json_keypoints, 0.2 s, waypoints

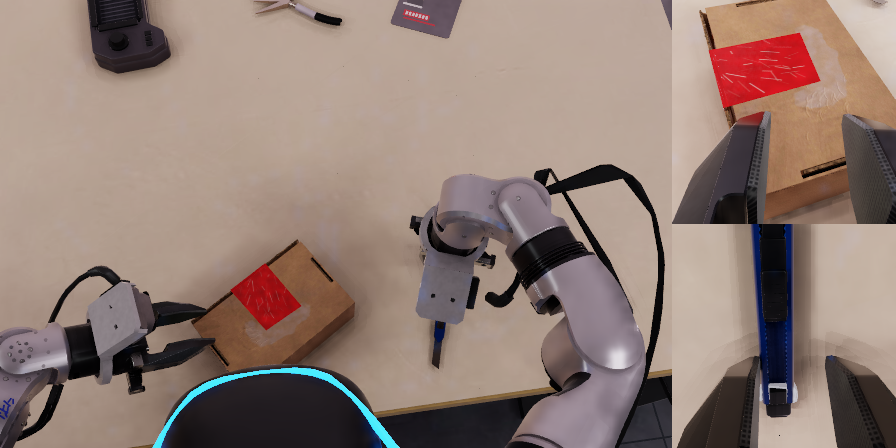R 304 -181 18, 3 -1 -100, 32 95 1, 27. L 234 92 99, 21 -88 -43, -97 -23 1, 29. Camera 31 -32 791, 40 -3 -92, -11 -99 -1
{"right": {"points": [299.9, -180.1, 138.2, 296.6, -203.0, 18.1, 311.4, -158.6, 18.4]}, "left": {"points": [209.7, 197.9, 150.3, 210.6, 86.5, 99.3, 258.4, 98.0, 98.7]}}

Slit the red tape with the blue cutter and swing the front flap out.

{"right": {"points": [313.6, -189.8, 132.9, 294.1, -208.8, 13.6, 309.8, -163.5, 13.4]}, "left": {"points": [209.9, 197.8, 150.6, 210.3, 86.5, 99.4, 258.8, 98.1, 98.9]}}
